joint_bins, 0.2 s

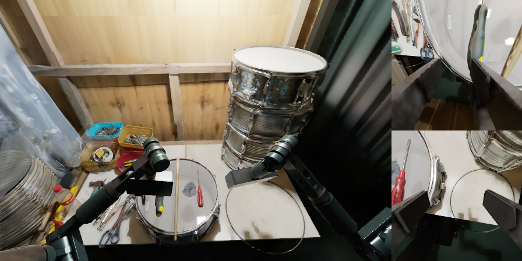R joints -60 74 54 -114 21 106 31, 500 -178 243, 39 8 -92, 22 -98 1, 78. L joints -115 -99 144 -99 -15 130 -63, 437 172 218, -6 17 -98, 4 -98 -17, 38. Torso joints 196. Base. Camera 106 0 834, 78 0 -63, -1 -100 0

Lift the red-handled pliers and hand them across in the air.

128 128 128 128 128 128 128 250 121 151 116 125 115 121 142 103 128 128 128 128
